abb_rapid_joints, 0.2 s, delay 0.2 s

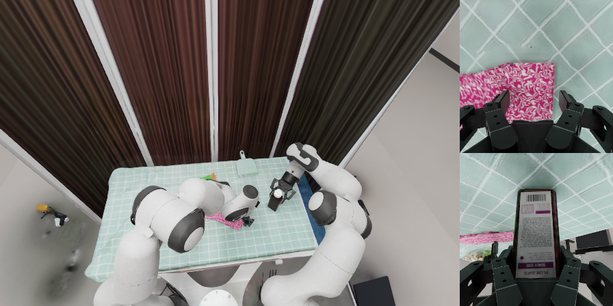R joints -37 55 31 -80 1 81 -12, 522 -285 96, -63 51 -58, -63 -78 0, 55. L joints -25 28 -14 -126 23 150 -67, 422 -88 28, 3 8 -100, -57 -82 -9, 65. Camera -50 -20 1161, 64 0 -77, 2 -100 2
T_ROB_R: MoveAbsJ [-36.7,54.7,31.4,-79.9,1.2,81.3,-12.3], vmax, fine, tool0;
T_ROB_R: g_MoveTo 54.7;
T_ROB_L: MoveAbsJ [-24.9,28.1,-13.7,-125.8,22.9,149.8,-67.4], vmax, fine, tool0;
T_ROB_L: g_MoveTo 64.9;

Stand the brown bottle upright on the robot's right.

T_ROB_R: MoveAbsJ [-36.8,54.7,31.4,-79.9,1.4,81.0,-12.5], vmax, fine, tool0;
T_ROB_R: g_MoveTo 84.7;
T_ROB_L: g_MoveTo 65.0;
